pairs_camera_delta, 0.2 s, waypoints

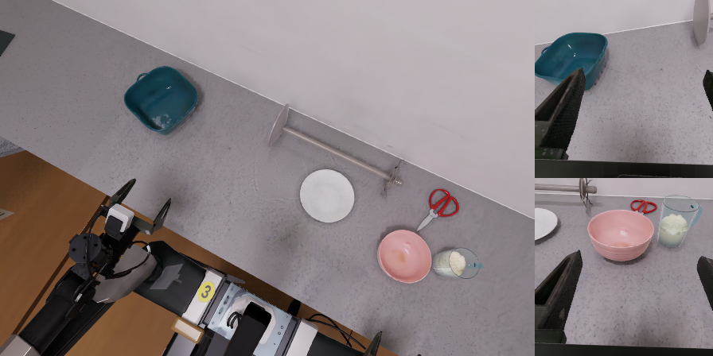R 297 390 716, 48 -79 38, 88 45 -17, 88. L -278 39 743, 42 -79 44, 88 48 3, 88. Camera 990, 0 -30 -95

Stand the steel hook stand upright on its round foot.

L: position x=+16 y=-40 z=-16 rotation rx=-0.7 ry=-7.1 rz=+1.2
